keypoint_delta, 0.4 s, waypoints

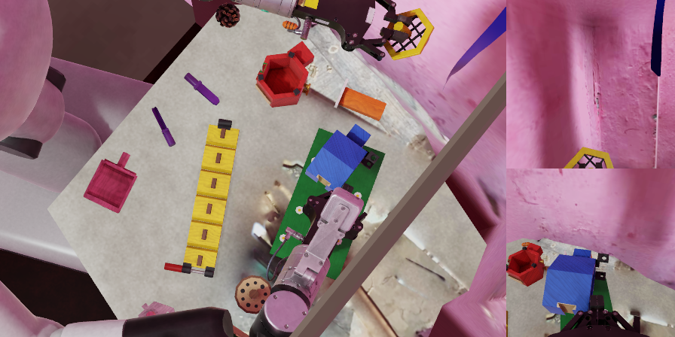R 138 1157 170, 42 50 75, 87 0 -49, 0. L 185 946 350, 96 10 -27, -27 1 -96, 13. Camera 1343, 0 98 18, 100 0 0

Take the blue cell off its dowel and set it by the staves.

R479506509506493501505493500 L500500500503500512496500488
